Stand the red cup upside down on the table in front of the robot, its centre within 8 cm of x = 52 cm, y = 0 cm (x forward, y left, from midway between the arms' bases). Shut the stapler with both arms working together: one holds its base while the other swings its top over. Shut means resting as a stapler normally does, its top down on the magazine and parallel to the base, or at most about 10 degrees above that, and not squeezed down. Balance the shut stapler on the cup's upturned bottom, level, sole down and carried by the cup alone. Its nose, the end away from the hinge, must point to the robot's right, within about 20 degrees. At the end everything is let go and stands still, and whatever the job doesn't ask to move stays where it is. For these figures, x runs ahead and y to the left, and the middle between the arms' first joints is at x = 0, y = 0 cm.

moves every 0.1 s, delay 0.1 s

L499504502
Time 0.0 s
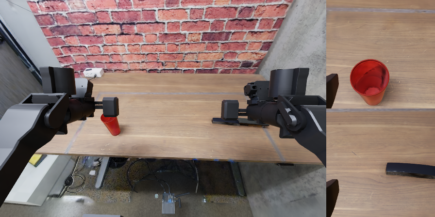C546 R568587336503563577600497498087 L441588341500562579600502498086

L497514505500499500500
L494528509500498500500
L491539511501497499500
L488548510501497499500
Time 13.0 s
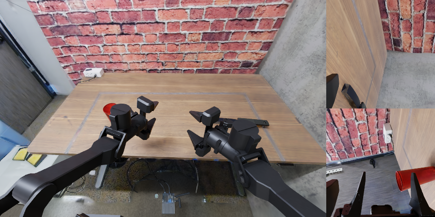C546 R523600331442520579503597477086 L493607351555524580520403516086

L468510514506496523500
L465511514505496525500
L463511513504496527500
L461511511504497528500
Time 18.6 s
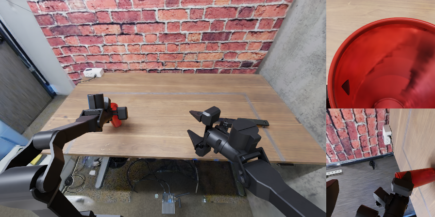C546 R524600331442521579503597476086 L431634374495561579600500506065

L500495500
L500495500
L500494501
L500494501
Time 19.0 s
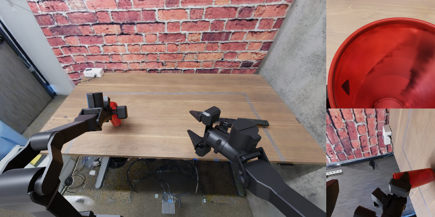C546 R524600331442521579503597476086 L431632374495560579600500506065

L500494500
L500495500
L500495500
L500496500
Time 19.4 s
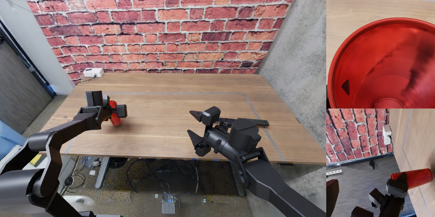C546 R524600331442521579503597476086 L431630374495560579600500506065

L500496500
L500495501
L500494501
L500495500
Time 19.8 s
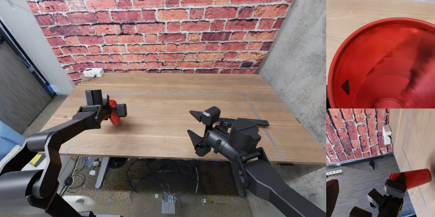C546 R524600331442521579503597476086 L431629374495560579600500506065

L500497500
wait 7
L501499500500500499500
L506498500501499497500
L512497500502499494500
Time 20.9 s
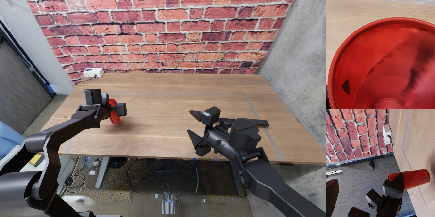C546 R524600331442521579503597476086 L431628374495560580600500506065

L518495499503499490500
L523494499504498486500
L529492498505498483500
L533491496505498481500
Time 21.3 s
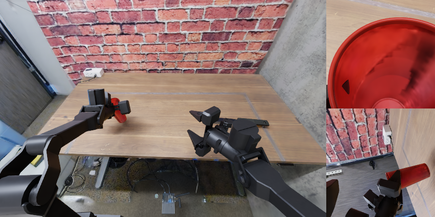C546 R524600331442521579503597476086 L437626374500557582599488508065

L536490494505499479500
L538490493504499477500
L541488491503499475500
L542487489502500473500
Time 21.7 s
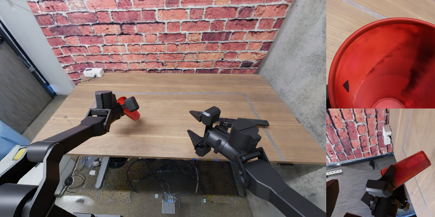C546 R524600331442521579503597476086 L454621372515549586589456510065

L542487486501501472500
L542488484500501472500
L542488482498502472500
L540488480497503472500
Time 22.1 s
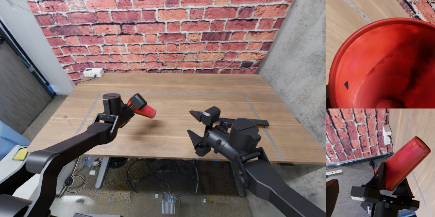C546 R524600331442521579503597476086 L469616367529540587570429509065

L539487478496504473500
L536489477495504474500
L533489477494504476500
L529490478493505477500
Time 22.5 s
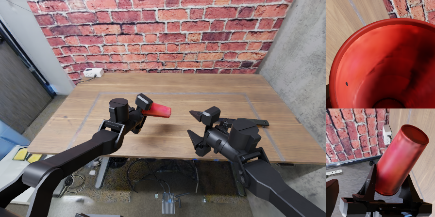C546 R524600331442521579503597476086 L487610358548529583535407512065

L526491479493505479500
L523492480494505482500
L519493482495504485500
L515495486495504488500
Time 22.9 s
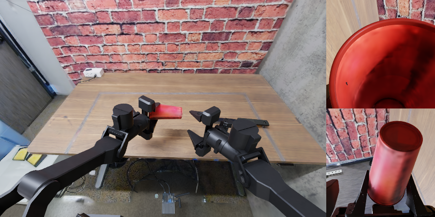C546 R524600331442521579503597476086 L497606350559521578510402519065

L511497489496503491500
L506499494497502495500
L502499498
hold
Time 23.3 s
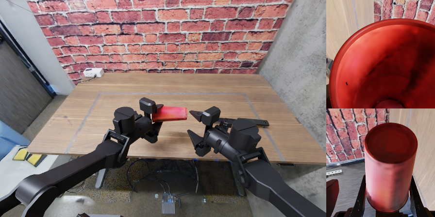C546 R524600331442521579503597476086 L501604346563518575500403524065

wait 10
R499500501
R498500502
R496500506
R495501509
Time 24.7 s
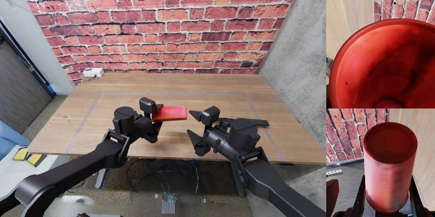C546 R523600331442521579503597476086 L501604346564518575500403524065

R493502511
R492503511
R495502507
R496502507
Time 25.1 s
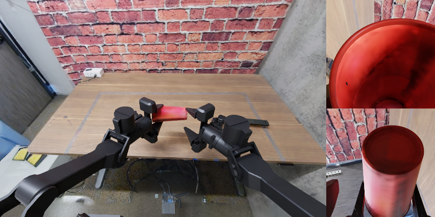C546 R520601335442521579503597476086 L501604346564518575500403524065

R495501508
R494501508
R494501508
R495502507
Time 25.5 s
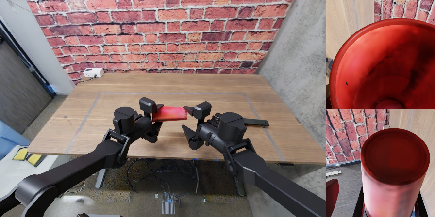C546 R519601338442521579503597476086 L501604346564518575500403524065

R495502506
R496502505500501500500
R496502505
R497501505
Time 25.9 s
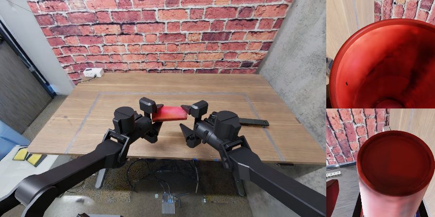C546 R517602341443521579503597476086 L501604346564518575500403524065

R497501505
R497501504
R497501504
R497501504
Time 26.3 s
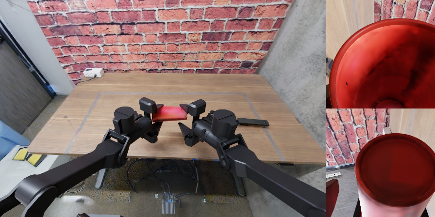C546 R516603342443521579503597476086 L501604346564518575500403524065

R498501504
R498501504
R497501504
R496501504
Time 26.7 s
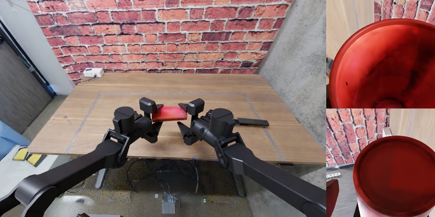C546 R515603344443521579503597476086 L501604346564518575500403524065

R497500504
R498501503
R498501502
R497501503
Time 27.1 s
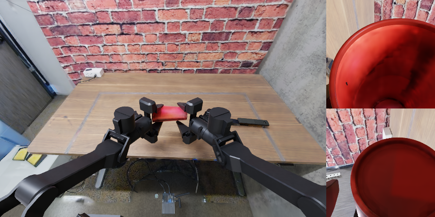C546 R514603345443521579503597476086 L501604346564518575500403524065

R499501502
R499500501
hold
R500501500500500500495
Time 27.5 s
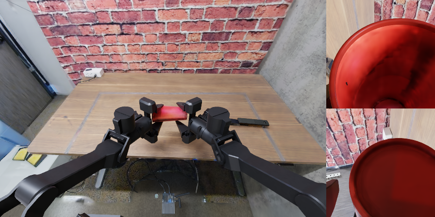C546 R513603346443521579503597476086 L501604346564518575500403524065

R500500500500500500495
R500501501500500500492
R500500500500500500492
R500501500500500500492
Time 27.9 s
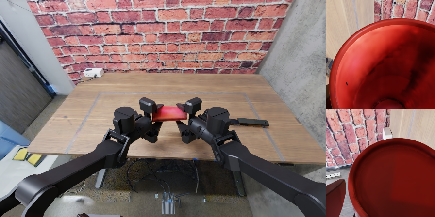C546 R513604346443521579503597476073 L501604346564518575500403524065

R500500500500500500492
R500500500500500500495
R500500500500500500492
R500500500500500500492
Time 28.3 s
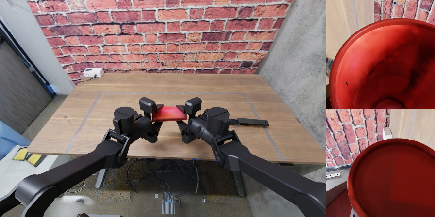C546 R513604346443521580503597476059 L501604346564518575500403524065

R500500500500500500492
R500501500500500500493
R500500500500500500495
R500500500500500500494
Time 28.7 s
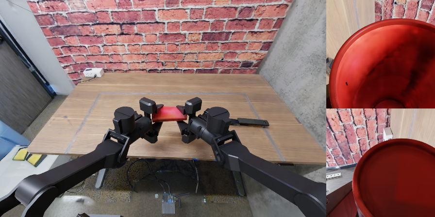C546 R513603346443521580503597476054 L501604346564519575500403524065

R500501500500500500495
R500501500500500500495
R500500500500500500506
hold
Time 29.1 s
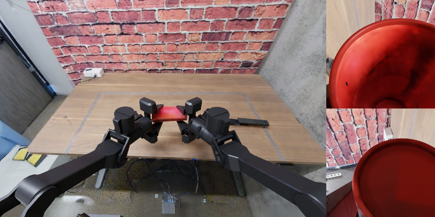C546 R513603346443521580502597476054 L501604346564519575500403524065

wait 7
L500500499500500500521
L500501500500500500521
L500500500500500500512
hold
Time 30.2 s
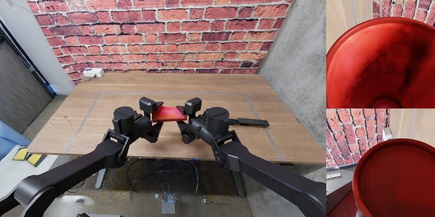C546 R513604346443521580503597476054 L501604346564518575500403523087

hold
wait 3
L499500500
L498499498
L497500496
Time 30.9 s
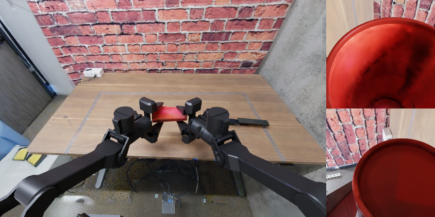C546 R513604346443521580503597476054 L501604346564518575500403523086

R498501502 L494498493
R497501503 L491498490
R497500504 L490498489
R495501508501499499500 L491499490
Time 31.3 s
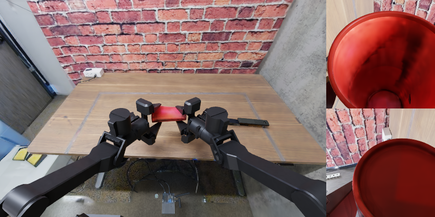C546 R512604347443522579503597476054 L498603343564518575500403523086

R493503511501499497500 L492498491
R492503512501499496500 L492498492
R493503512501499496500 L493498492
R493503512502499494500 L492497493503500504500
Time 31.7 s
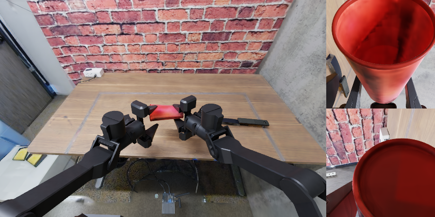C546 R510606351443523579507597477054 L495602340564518575499403524086

R493503512503498493500 L492498493505500507500
R492504512503498492500 L492499493506500508500
R493504512502498491500 L492498493506500508500
R494504512502498491500 L492498493507500510500
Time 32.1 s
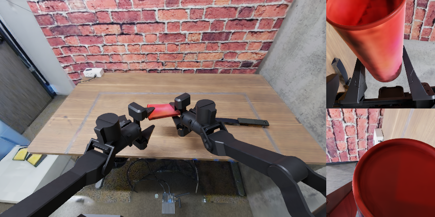C546 R507608355443526578517596480054 L492601337563518576508402517086

R493504512503497491500 L492498493508500512500
R495502508502498494500 L495500496505500508500
R496502508502498494500 L495499496505500507500
R495503510502498492500 L493498495507499510500
